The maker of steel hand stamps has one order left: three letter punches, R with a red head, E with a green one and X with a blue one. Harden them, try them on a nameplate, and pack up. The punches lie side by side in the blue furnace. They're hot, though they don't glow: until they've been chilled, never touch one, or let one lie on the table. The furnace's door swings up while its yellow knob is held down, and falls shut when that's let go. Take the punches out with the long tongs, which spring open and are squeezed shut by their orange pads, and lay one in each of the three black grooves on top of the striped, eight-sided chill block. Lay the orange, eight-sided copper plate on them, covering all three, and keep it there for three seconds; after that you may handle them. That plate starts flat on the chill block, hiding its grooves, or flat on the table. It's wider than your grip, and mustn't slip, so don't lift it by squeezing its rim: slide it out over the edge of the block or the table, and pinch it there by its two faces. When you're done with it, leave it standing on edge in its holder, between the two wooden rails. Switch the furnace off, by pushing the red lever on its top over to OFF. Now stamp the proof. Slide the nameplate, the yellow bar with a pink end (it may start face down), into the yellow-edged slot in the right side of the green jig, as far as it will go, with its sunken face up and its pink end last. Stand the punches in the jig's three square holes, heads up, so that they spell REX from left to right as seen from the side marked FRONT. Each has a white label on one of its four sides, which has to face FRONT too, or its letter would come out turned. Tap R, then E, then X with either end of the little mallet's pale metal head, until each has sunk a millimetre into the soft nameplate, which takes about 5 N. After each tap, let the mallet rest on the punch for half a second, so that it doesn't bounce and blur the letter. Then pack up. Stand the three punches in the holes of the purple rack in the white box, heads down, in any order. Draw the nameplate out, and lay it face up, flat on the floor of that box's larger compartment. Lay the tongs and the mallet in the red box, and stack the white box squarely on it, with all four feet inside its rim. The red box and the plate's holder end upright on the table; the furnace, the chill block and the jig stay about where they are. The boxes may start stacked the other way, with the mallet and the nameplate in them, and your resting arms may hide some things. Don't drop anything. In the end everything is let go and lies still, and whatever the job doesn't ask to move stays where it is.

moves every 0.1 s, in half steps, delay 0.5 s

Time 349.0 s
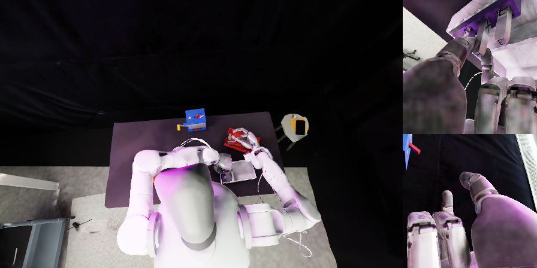C568 R544742345403495523479476405025e610718241 L535776301503596472597504524010e433701293

L500500500500500500510
hold
hold
hold
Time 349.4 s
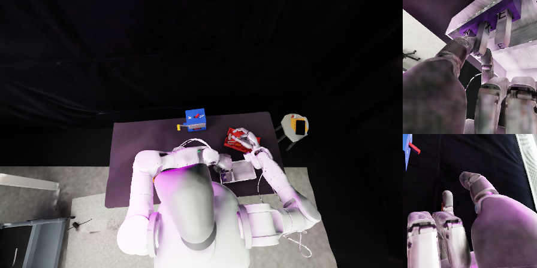C568 R544742345403495523479476405025e610718241 L535777301503596472597504524010e433702293

hold
hold
hold
hold
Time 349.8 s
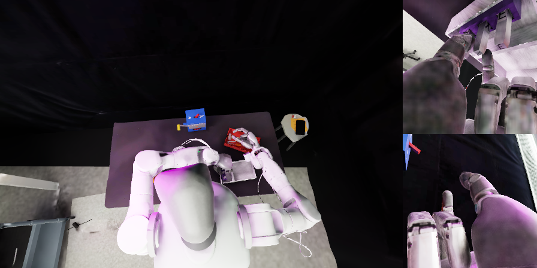C568 R544742345403495523479476405025e610718241 L535777301503596472597504524019e433701293

hold
L500464502
L499428506
L498450508
L500486502
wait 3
L494496507498498500500e492504498
L482488524497490497500e469514491
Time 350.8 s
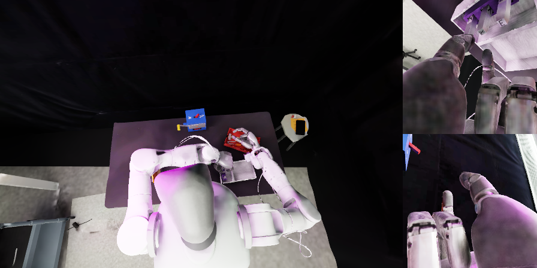C568 R544742345403495523479476405025e610718241 L535768301503596472597504524019e431697294

L458478548496478493500e439526479
L428470569494468490500e414536465
L397470587494460492500e397540451
L365474593495456495500e390536435
L337480591498454500500e389530420
L317486580501452504500e398520412
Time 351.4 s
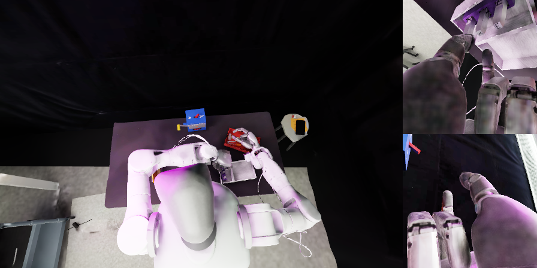C568 R544742345403495523479476405025e610718241 L532766305506595471596503529019e426699292

L314488563502456509500e410508411
L329490544502462511500e428500421
L364492525502472511500e449494437
L417496511500484508500e470494462
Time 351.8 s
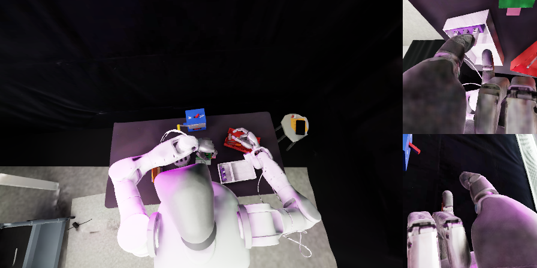C568 R544742345403495523479476405025e610718241 L507759324520594471583499556019e406706281

L469498503500494502500e489498485
L494500501
hold
hold
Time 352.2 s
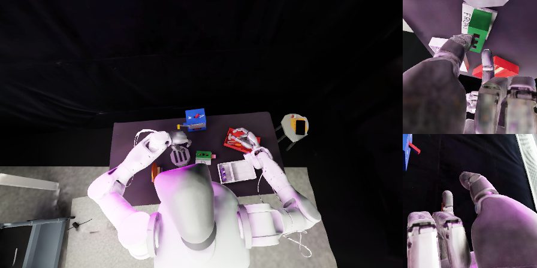C568 R544742345403495523479476405025e610718241 L470757336522595479563503578019e388708265

hold
R494506499499498498500e500500500
R476520490496494489500e499500504
R451538480493488478500e498502508
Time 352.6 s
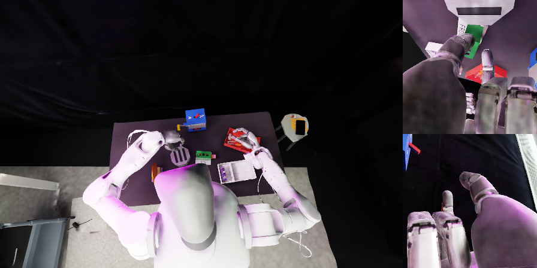C568 R544742345403495523479476405025e610718241 L463756337521596480559504581019e385708261

R435554470491482469500e497502514
R427568462488478462500e496504518
R428576456490478455500e495504519
R433578453496478450500e495504521
R443576454500480447500e494502523
R456570459503482445500e494502523
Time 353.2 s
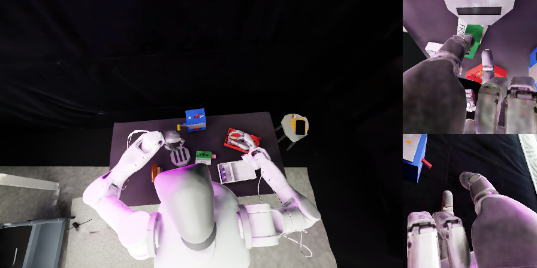C568 R537748341402507516483475405025e609718243 L463756337521596480559504581019e385708261

R469558466508484448500e494502523
R480546473512488451500e495500521
R488536483515492456500e495500519
R492522490517494463500e496500518
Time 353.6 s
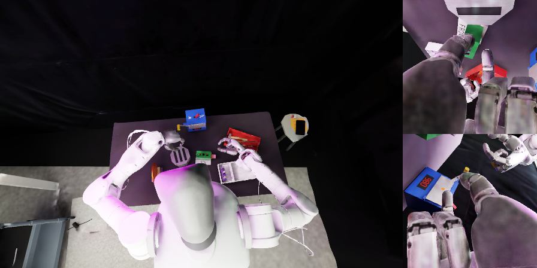C568 R523764332409542499489474404025e608718247 L463756337521596480559504581019e385708261

R495512495517496471500e497498514
R498506500513498478500e497498512
R500502500507498487500e499500506
Re500500502
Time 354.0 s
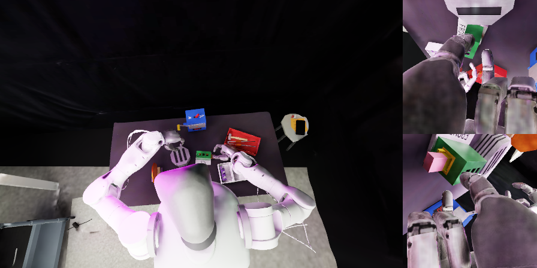C568 R518777325432573494491484402025e607719251 L463756337521596480559504581019e385708261

hold
hold
hold
hold
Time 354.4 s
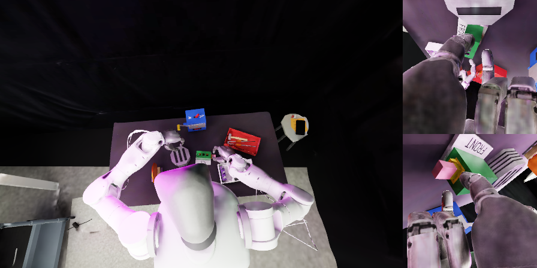C568 R518780324448585501492496400025e607718254 L463756337521596480559504581019e385708261

R500502500500500500510
R498506500500500500510
R498506500500500502505
R499506498
R499506498
R499508498
R499508498
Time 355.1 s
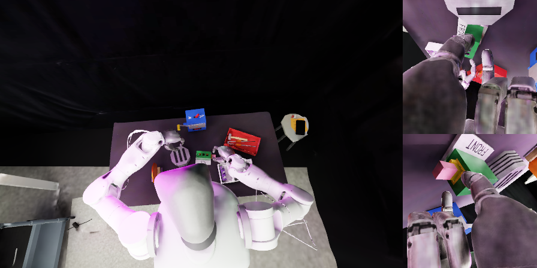C568 R518780323449586501493497400031e607718254 L463756338521596480559504581019e385708261

R499506498
R499506498e494512490
R498506500e493514488
R498508500
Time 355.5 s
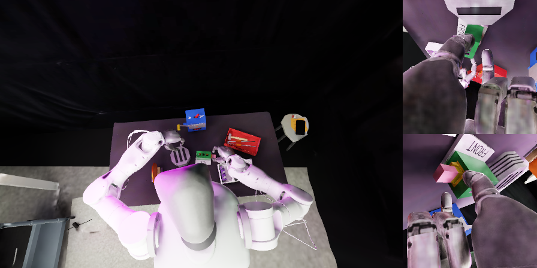C568 R517781323449586501492496400034e606719254 L463756338521596480559504581019e385708261

R498508500
R498506500
R498506500
R498506500
